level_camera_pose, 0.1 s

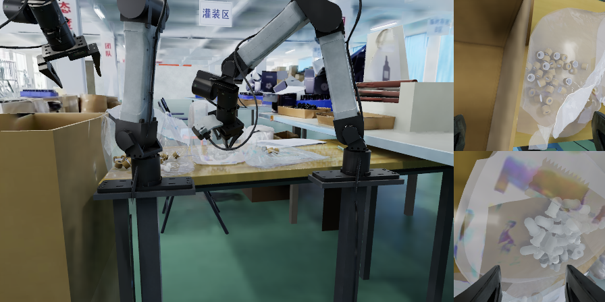R -9 153 962, -7 84 54, -56 -48 67, 50. L -387 -37 843, 8 81 58, 90 -30 31, 97. Camera 220, 0 19 98, 100 0 0
R498538490493584554444452567050 L403491461508581558590470531097

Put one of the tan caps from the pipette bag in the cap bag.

R507536482493588547484453587050 L403491461508581558590470531098
